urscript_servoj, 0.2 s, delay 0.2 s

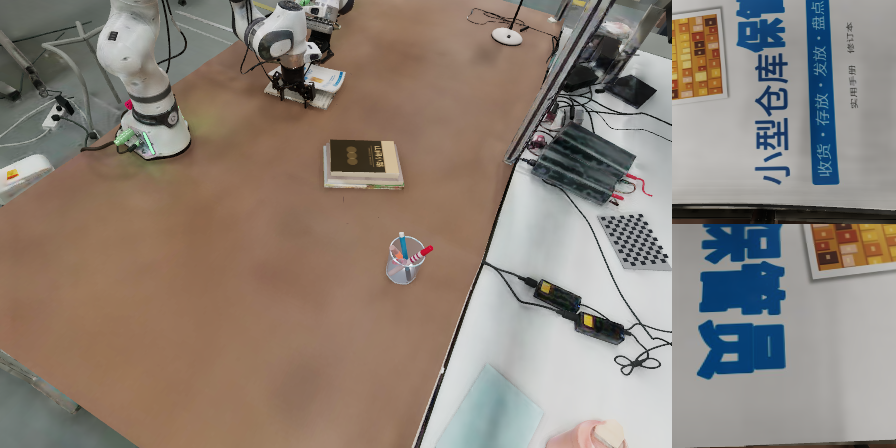R joints 30 18 24 -149 -13 169 -32, 231 -142 1, -2 9 -100, 99 14 -1, 88. L joints -27 33 -36 -153 -7 210 36, 200 47 19, 7 -55 -84, -99 -13 0, 0. Camera 851 -1164 881, -22 56 -80, 89 46 8
servoj([0.5170, 0.3110, 0.4212, -2.6026, -0.2326, 2.9429, -0.5577]) # right
rq_move(0) # right
servoj([-0.4761, 0.5676, -0.6260, -2.6723, -0.1243, 3.6608, 0.6251]) # left
rq_move(255) # left

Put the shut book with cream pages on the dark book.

servoj([0.5207, 0.3040, 0.4443, -2.5813, -0.2146, 2.9246, -0.5504]) # right
servoj([-0.4971, 0.5568, -0.6284, -2.6408, -0.1444, 3.6358, 0.6226]) # left
